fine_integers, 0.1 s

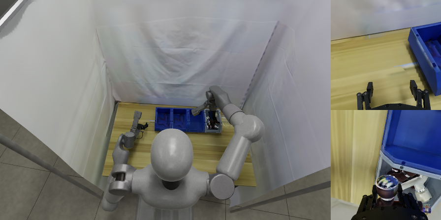R 494 -282 133, -15 -16 -98, 95 26 -19, 37. L 458 218 89, 80 -12 -58, -15 -99 0, 70. Camera -190 33 1282, 55 1 -84, 7 -100 3
49353,-28158,13290,-18587,-24721,3407,3658,45828,21777,8944,27294,-2024,13966,7037

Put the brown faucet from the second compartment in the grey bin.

49294,-28737,12945,-18586,-24724,3441,2314,45828,21777,8945,27294,-2024,13966,7040
